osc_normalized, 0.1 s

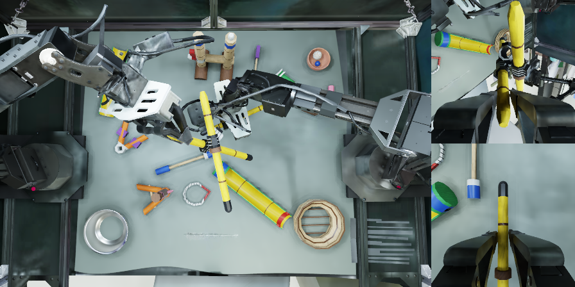R 118 -29 71, -24 22 -95, 93 34 -15, 13. L 48 52 373, -40 -63 -66, -13 -67 73, 12. Camera 3 -2 854, 7 0 -100, 0 -100 0

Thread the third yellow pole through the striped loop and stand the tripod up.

[0.012, -0.090, 0.030, -0.048, 0.026, 0.007, 1.00, 0.000, 0.000, 0.000, 0.000, 0.000, 0.000, 1.00]
